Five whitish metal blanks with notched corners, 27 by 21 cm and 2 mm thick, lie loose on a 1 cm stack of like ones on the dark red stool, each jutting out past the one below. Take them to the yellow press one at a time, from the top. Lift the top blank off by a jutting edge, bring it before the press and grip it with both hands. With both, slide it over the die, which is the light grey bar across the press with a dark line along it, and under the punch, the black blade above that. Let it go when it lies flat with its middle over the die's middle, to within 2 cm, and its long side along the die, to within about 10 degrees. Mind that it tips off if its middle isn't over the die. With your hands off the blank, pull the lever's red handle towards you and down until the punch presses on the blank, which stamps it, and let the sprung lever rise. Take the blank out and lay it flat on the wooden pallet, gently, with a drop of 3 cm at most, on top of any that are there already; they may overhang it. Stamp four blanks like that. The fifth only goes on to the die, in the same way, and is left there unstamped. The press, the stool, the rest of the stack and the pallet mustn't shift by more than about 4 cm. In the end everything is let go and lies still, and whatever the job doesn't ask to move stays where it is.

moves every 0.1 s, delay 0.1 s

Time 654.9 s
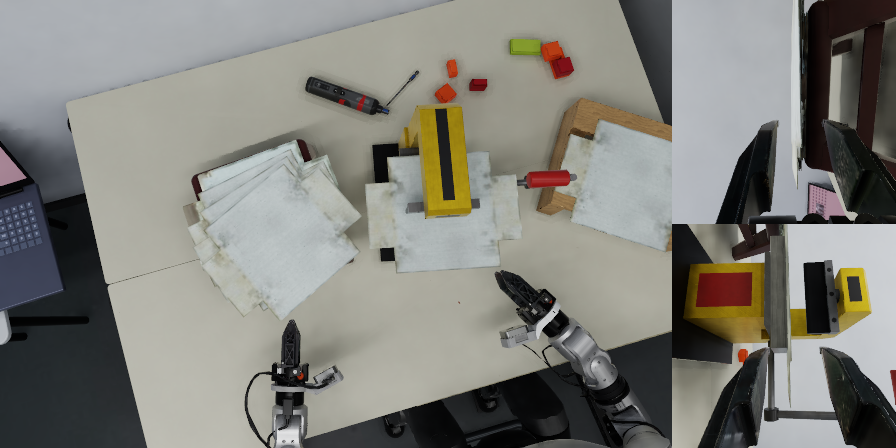C582 R571776267428500570501400501035e630791201 L481776247501499600500600501032e506765171

R496500497
R496500496
R497500497
R498500498
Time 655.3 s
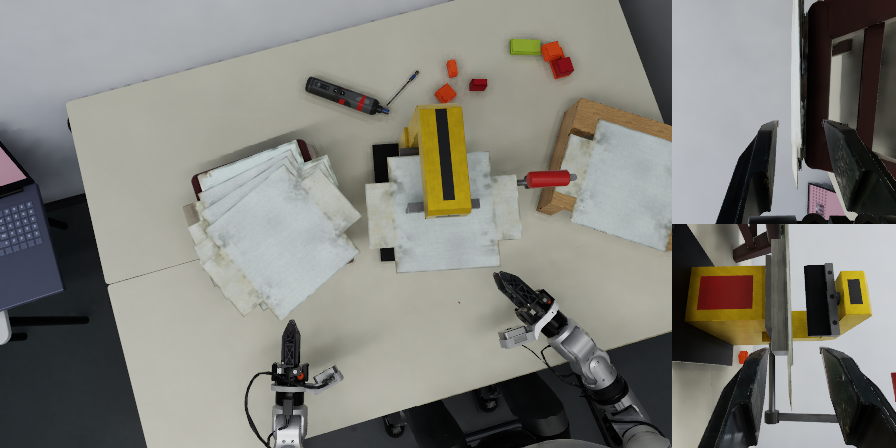C582 R570777266428500569501400502035e630791201 L481776247501499600500600501032e506765171

hold
hold
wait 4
R494500507
R487500514500499500500
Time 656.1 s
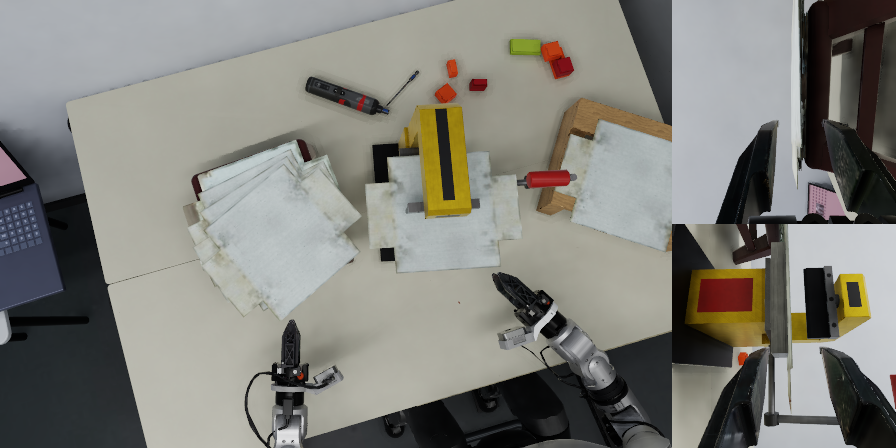C582 R569776266427500569501400501035e629791202 L481776247501499600500600501032e506765171

R483502519500499499491
R483504519499500499491
R487504514499500499492
R491503510
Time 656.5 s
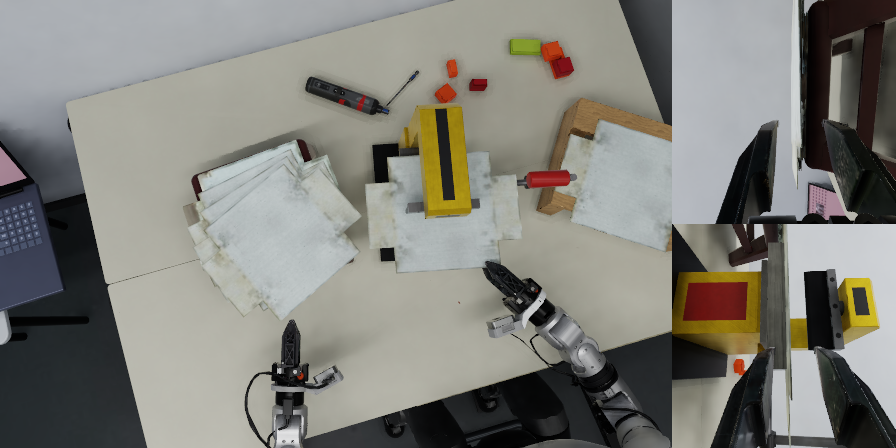C582 R563776272426499568502400501025e626790207 L481776247501499600500600501032e506765171

R496502505499500499475
R498501503500501500476
R499499502500501500490
R500499502
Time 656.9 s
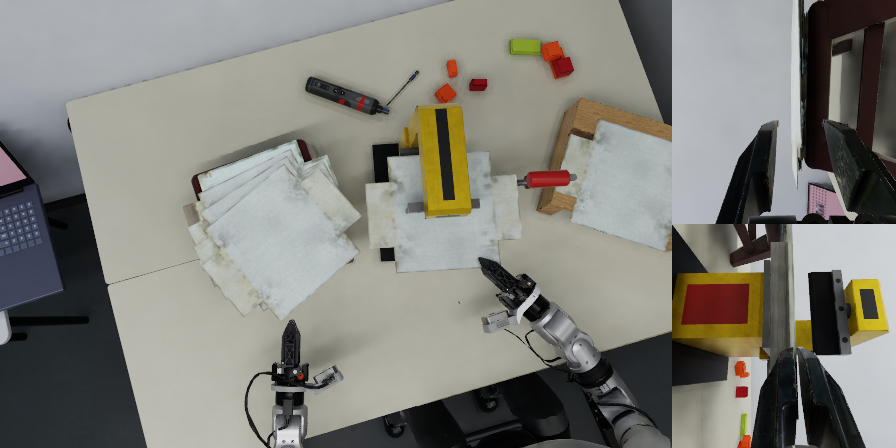C582 R562777273427500568501400501002e624790208 L481776247501499600500600501032e506765171

R500500502
R500500502
R500496502
R500492502
R502488489
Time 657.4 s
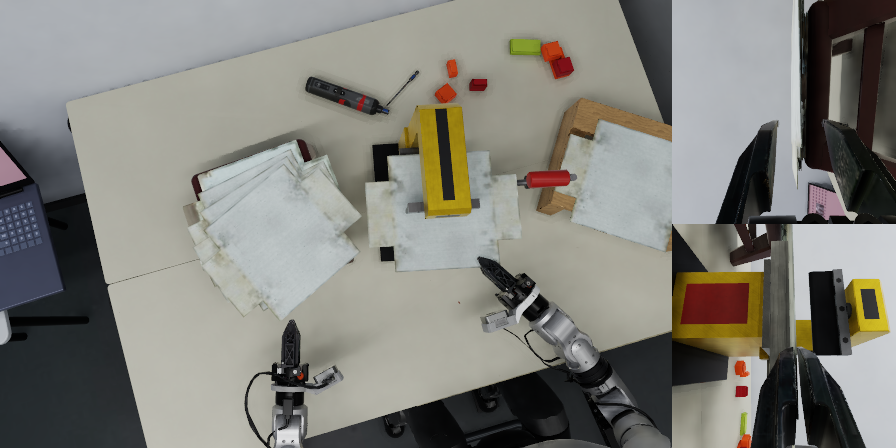C582 R562777274427501568500400502002e624790207 L481776247501499600500600501032e506765171

R504484476501502500499
R506486464502503501499
R504487458503503501499
R504489456504503501499
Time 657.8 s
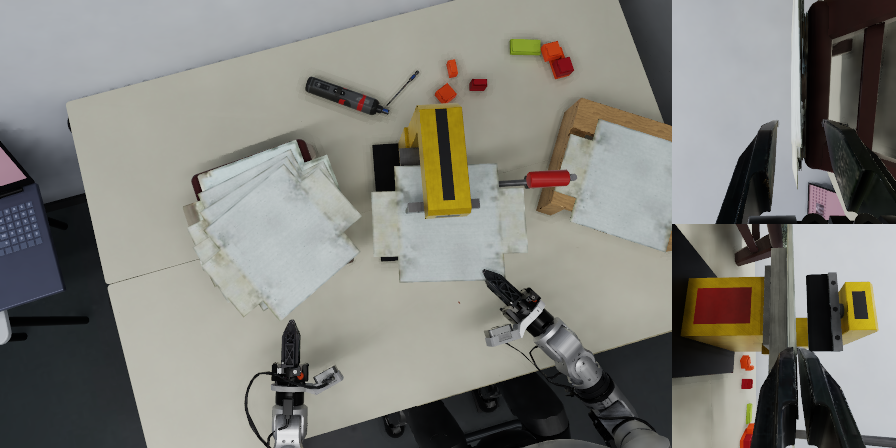C582 R565775264430504571499400505002e625792200 L481776247501499600500600501032e506765171

R502489467504502501499
R508489470504502502499
R515490468503503502499
R520490463503504502499
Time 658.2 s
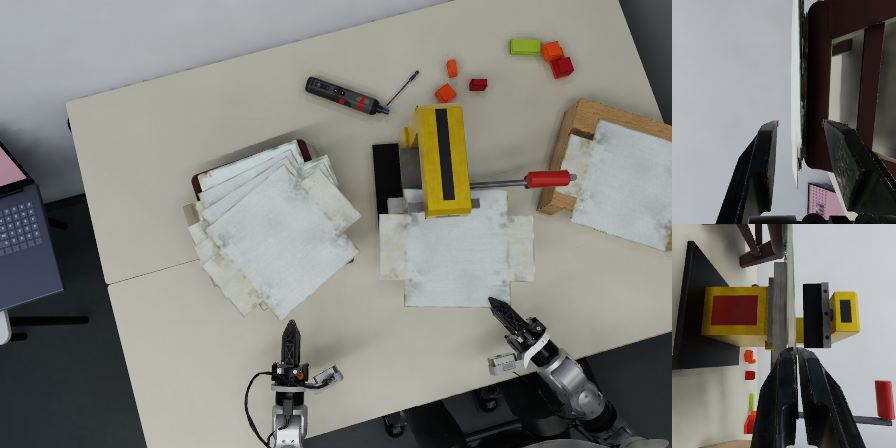C582 R568775253433504574499400504002e628792188 L481776247501499600500600501032e506765171

R527490473504503502499
R534490483504503502499
R536490489504502503499
R540491493502503503499
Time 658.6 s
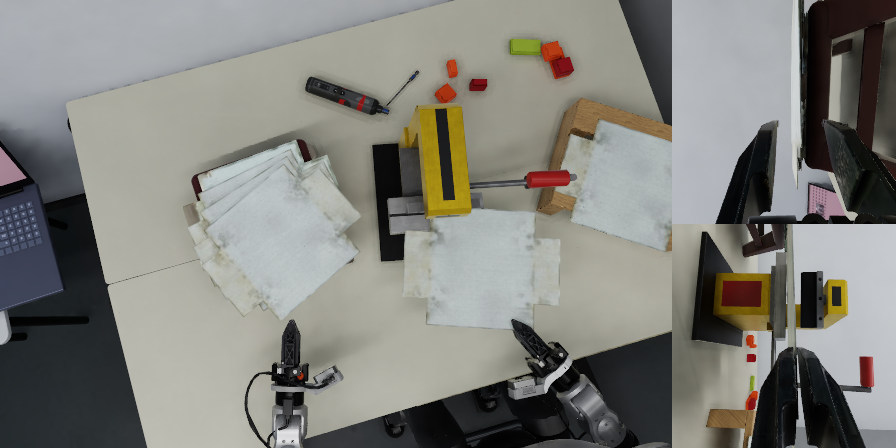C582 R579775245436504577497400503002e637787177 L481776247501499600500600501032e506765171

R541490496503503504499
R541490497503502504499
R541490498503502504499
R542490499503503503499
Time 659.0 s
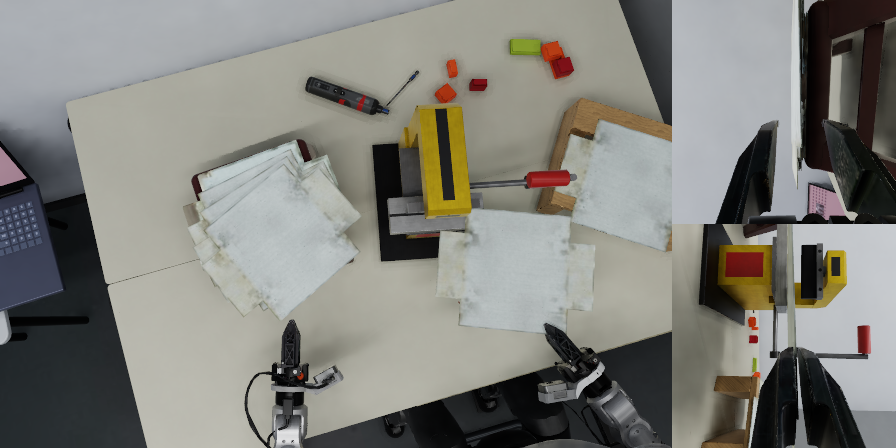C582 R593775244439504579498400503002e648777171 L481776247501499600500600501032e506765171

R542491499503503503499
R542491500503503503499
R542490499504502503499
R541489500505503503499
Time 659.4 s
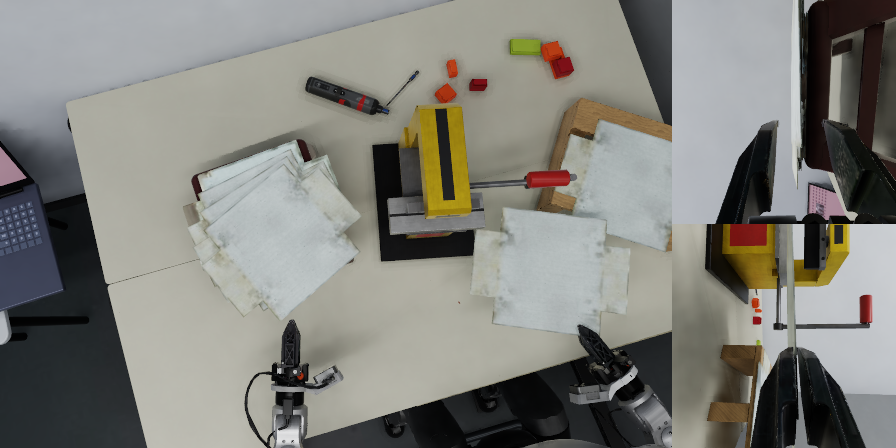C582 R608775243442505581498400504002e654766167 L481776247501499600500600501032e506765171

R542490500505503503499e505478492
R543492500504503502499
R543492500503502502499
R542494506503503502499
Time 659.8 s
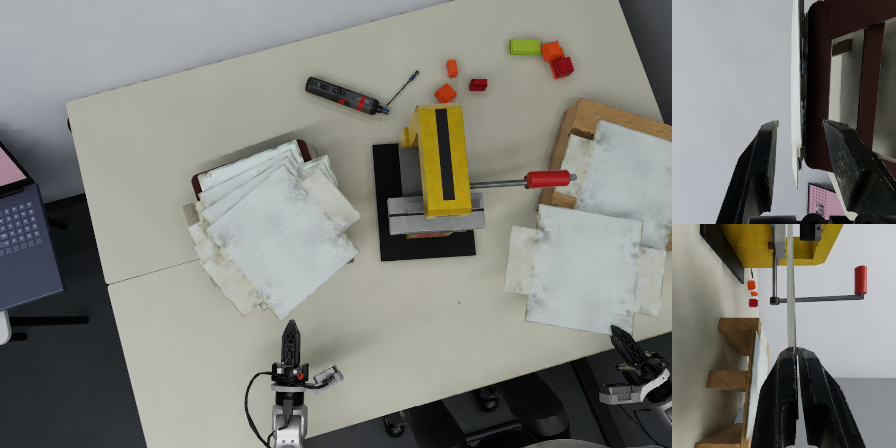C582 R622775243445503583499400503002e657759166 L481776247501499600500600501032e506765171

R542496512503504502499
R540497515503505502499
R534500523503505502499
R528502530503505502499
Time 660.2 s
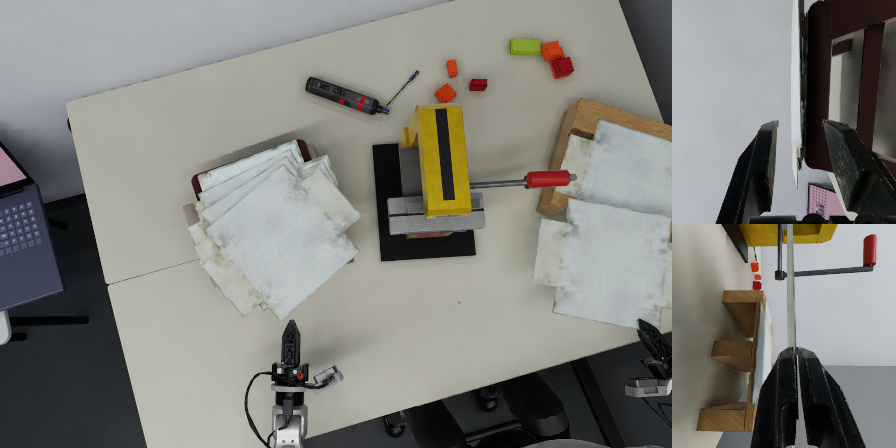C582 R634778248447504585499400504002e659757170 L481776247501499600500600501032e506765171

R524505533503506502499
R520508534501506502499
R517509536502506502499
R514508536502506501499
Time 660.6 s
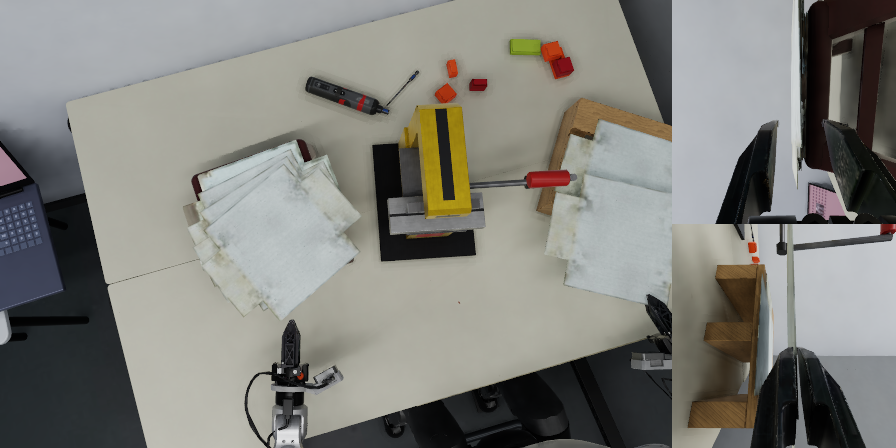C582 R638782260450502587500400502002e661762180 L481776247501499600500600501032e506765171

R513506524501505501499
R512504519501504500499
R510500519502503500499
R508497520503503501499
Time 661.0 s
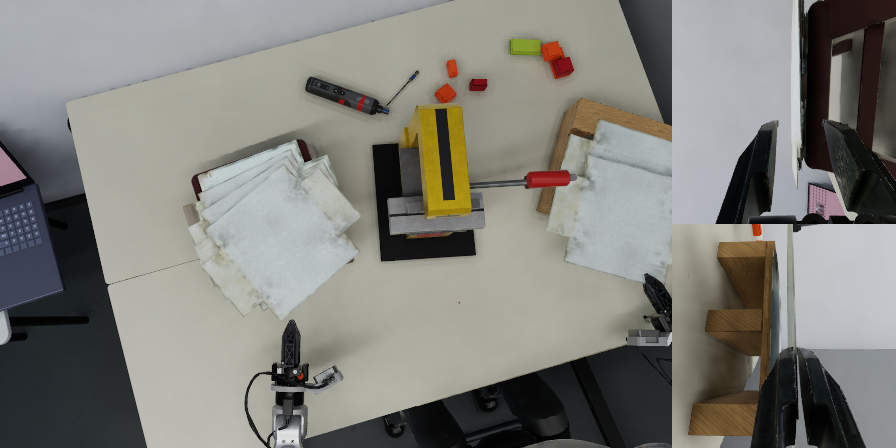C582 R640786269455503589501400504002e660766188 L481776247501499600500600501032e506765171

R508496516503503500499
R508496513503502500499
R507494511503502500499
R507493510504502501499
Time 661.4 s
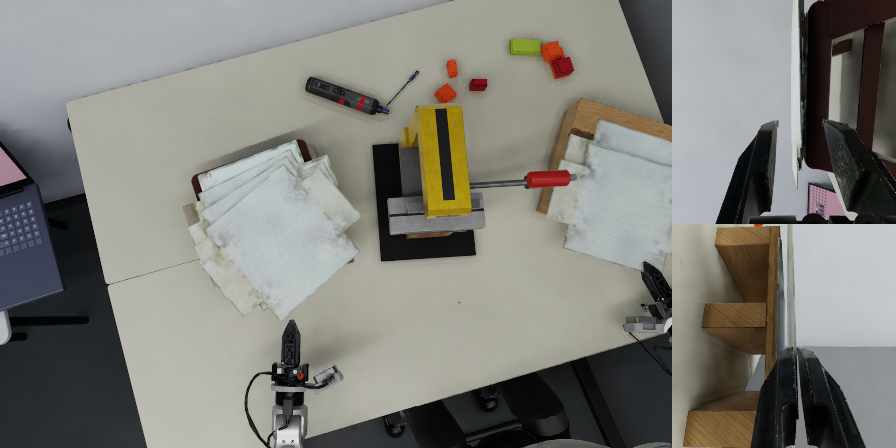C582 R641789272456504590500400505002e659768192 L481776247501499600500600501032e506765171

R507492510504502501499
R507491511504502501499
R507492510504502501499
R507491506504502500499
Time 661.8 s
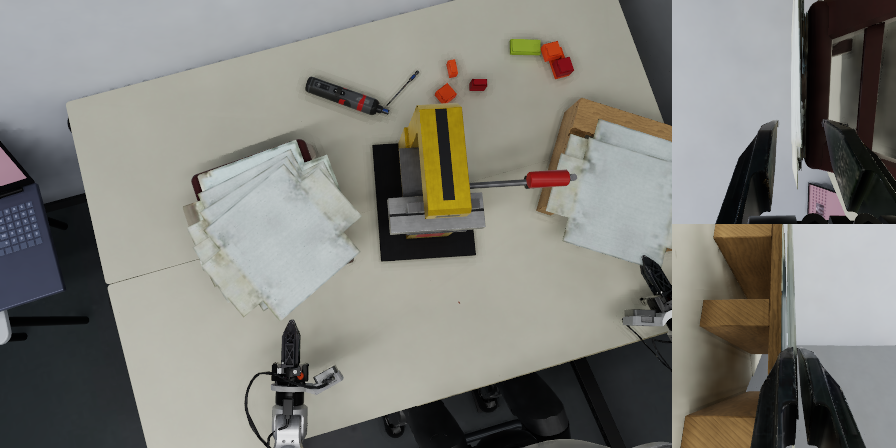C582 R641789275456504590501400505002e659769194 L481776247501499600500600501032e506765171

R506491504504502500499
R506490502504501500499
R506490502503501501499
R506489502503501501499
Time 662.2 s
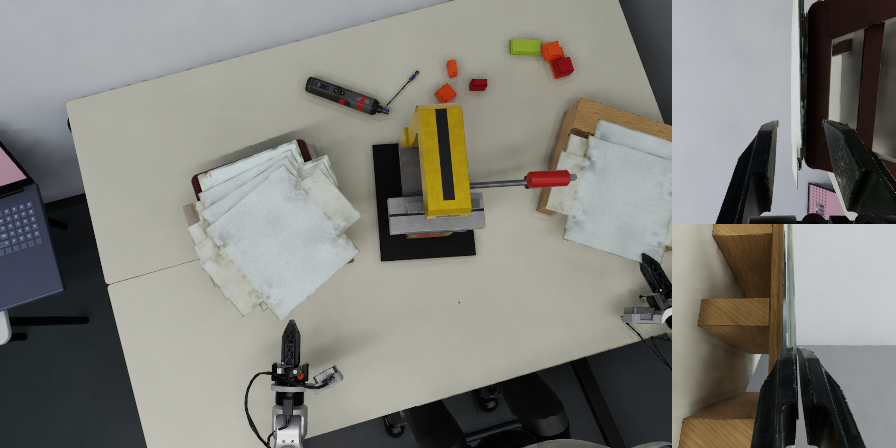C582 R641790276457503590501400504002e658769195 L481776247501499600500600501032e506765171

R506489502503502501499
R506490502503502501499
R504491502503501501499
R502493502
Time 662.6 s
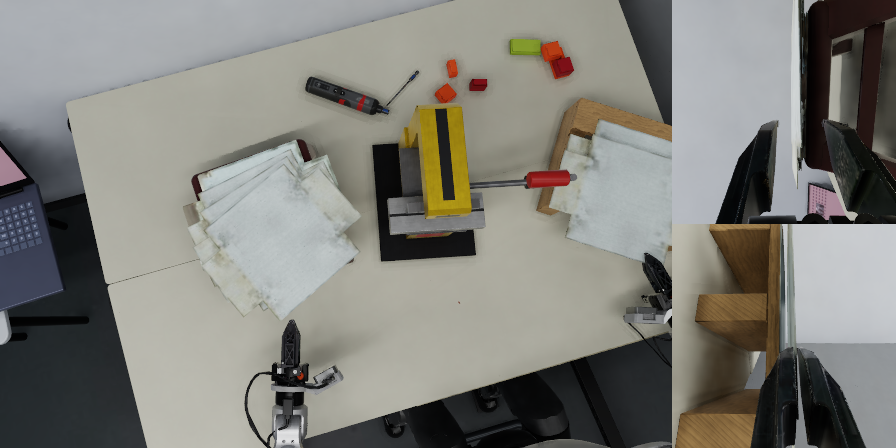C582 R643788276458503591501400503002e659769195 L481776247501499600500600501032e506765171

R501495501
R500497501
R500498501
hold
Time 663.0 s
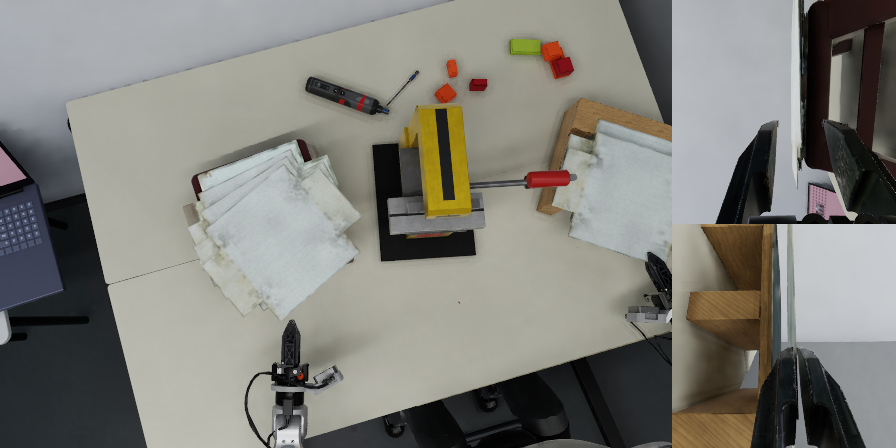C582 R643788276458501591501400502002e659769195 L481776247501499600500600501032e506765171

hold
hold
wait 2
R500506501
R501512502
